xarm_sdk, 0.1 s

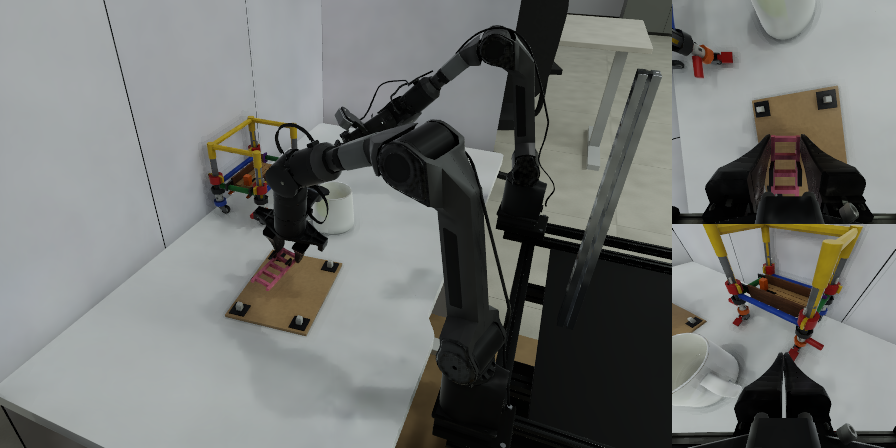R 445 -170 90, 70 46 -55, 56 -83 2, 0. L 370 155 68, 20 -26 -95, -98 3 -21, 37. Camera -31 842 643, 34 -77 -55, -91 -41 0
right.set_servo_cartesian([445.3, -170.4, 90.0, 178.3, -56.7, 35.6])
right.set_gripper_position(0)
left.set_servo_cartesian([370.3, 155.1, 67.7, -167.4, -14.2, -94.8])
left.set_gripper_position(317)

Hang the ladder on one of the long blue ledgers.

right.set_servo_cartesian([420.7, -149.1, 115.6, 169.0, -59.3, 52.0])
left.set_servo_cartesian([387.6, 166.1, 65.4, -159.9, -11.0, -92.0])
left.set_gripper_position(264)
